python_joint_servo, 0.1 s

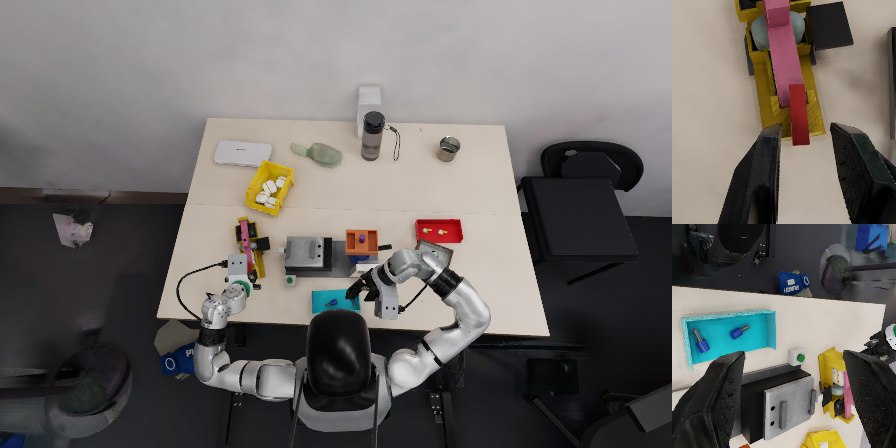R joints -115 -78 84 -9 45 -52 75, 175 -47 236, -27 57 -77, 0 80 60, 56. L joints -20 66 18 -16 -108 71 46, 296 263 96, 67 1 -75, 2 -100 1, 28. Camera 2 0 1058, 41 0 -91, -4 -100 -2
right.servo_j([-2.013, -1.367, 1.458, -0.163, 0.778, -0.914, 1.305])
right.gripper.move(0.056)
left.servo_j([-0.357, 1.159, 0.317, -0.279, -1.886, 1.244, 0.809])
left.gripper.move(0.028)

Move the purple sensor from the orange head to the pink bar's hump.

left.servo_j([-0.394, 1.162, 0.374, -0.349, -1.781, 1.320, 0.608])
